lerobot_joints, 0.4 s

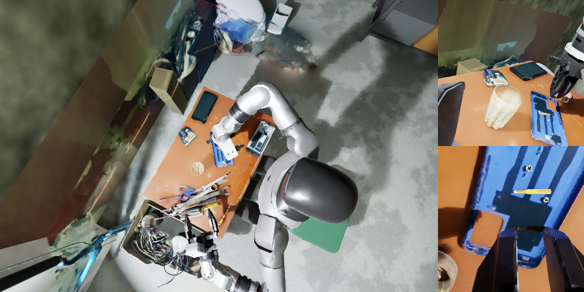R joints -109 -45 121 -10 20 8 44, 254 -86 62, 0 -1 -100, 56 83 0, 14. L joints 40 61 26 -20 -79 -1 -54, 201 193 191, 65 -76 -1, -71 -62 34, 77. Camera 173 94 933, 9 -19 -98, -90 -44 0
{"right_j1.pos": -109.0, "right_j2.pos": -44.9, "right_j3.pos": 120.7, "right_j4.pos": -9.6, "right_j5.pos": 20.1, "right_j6.pos": 7.9, "right_j7.pos": 44.1, "right_grip.pos": 18, "left_j1.pos": 40.4, "left_j2.pos": 61.0, "left_j3.pos": 26.2, "left_j4.pos": -20.0, "left_j5.pos": -78.8, "left_j6.pos": -0.6, "left_j7.pos": -53.9, "left_grip.pos": 95}

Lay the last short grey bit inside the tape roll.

{"right_j1.pos": -100.5, "right_j2.pos": -57.6, "right_j3.pos": 117.6, "right_j4.pos": -4.8, "right_j5.pos": 33.6, "right_j6.pos": 21.1, "right_j7.pos": 41.2, "right_grip.pos": 11, "left_j1.pos": 40.4, "left_j2.pos": 61.0, "left_j3.pos": 26.2, "left_j4.pos": -20.0, "left_j5.pos": -78.8, "left_j6.pos": -0.6, "left_j7.pos": -53.9, "left_grip.pos": 96}
